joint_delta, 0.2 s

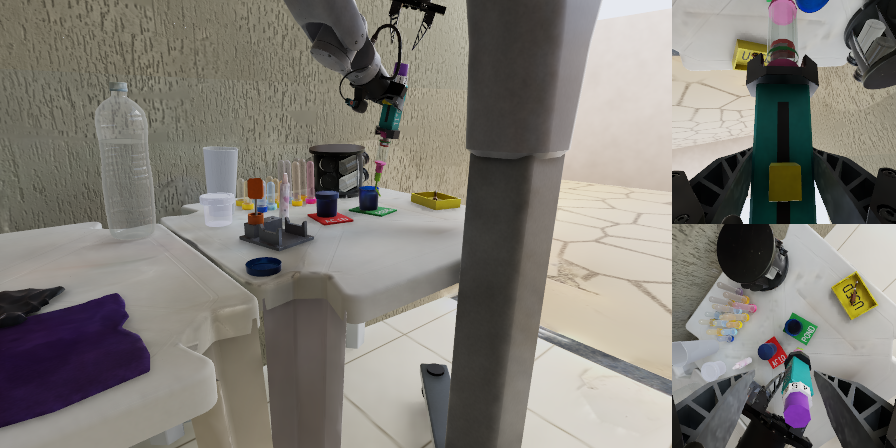R joints 70 -48 -60 -121 -144 -7 -54, 380 -159 417, 28 10 -95, -72 -64 -28, 48. L joints -17 -63 52 -114 104 17 -8, 355 -110 275, 22 -86 -47, 97 14 20, 40. Camera -316 613 254, 75 -61 -27, -63 -78 -1

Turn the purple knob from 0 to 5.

R497489504469442544517501 L474471482547506495526460
